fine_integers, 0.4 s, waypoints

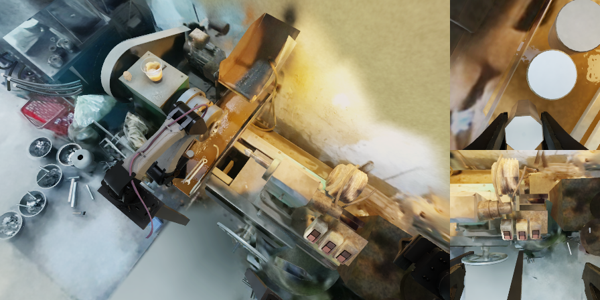R 276 -357 312, 47 0 -88, -1 -100 0, 90. L 193 332 -246, 36 21 -91, 50 -87 0, 24. Camera 72 -23 819, 28 21 -94, 60 -80 0
27556,-35736,31240,30468,-137,7543,8956,19312,33166,-24573,-28656,-7666,-6219,2428

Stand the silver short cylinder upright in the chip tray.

27552,-35730,31240,30469,-136,7544,8960,19286,33160,-24805,-28745,-7735,-6131,3949
